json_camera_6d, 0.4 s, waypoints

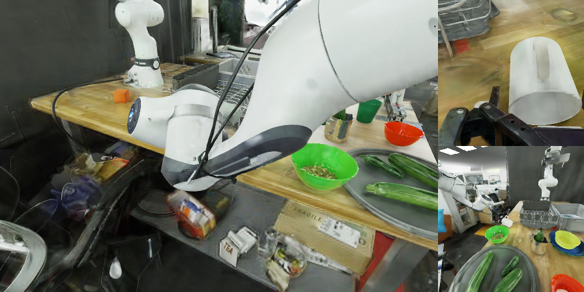R 75 17 667, 68 20 71, 59 43 -68, 88. Camera 407, 2 -84 -54
{"arm": {"position": [0.075, 0.017, 0.667], "rotation": [0.438, -0.882, -0.175, 0.591, 0.430, -0.682], "gripper": 0.088}}

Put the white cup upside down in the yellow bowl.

{"arm": {"position": [0.067, 0.013, 0.663], "rotation": [0.449, -0.877, -0.171, 0.596, 0.436, -0.674], "gripper": 0.088}}
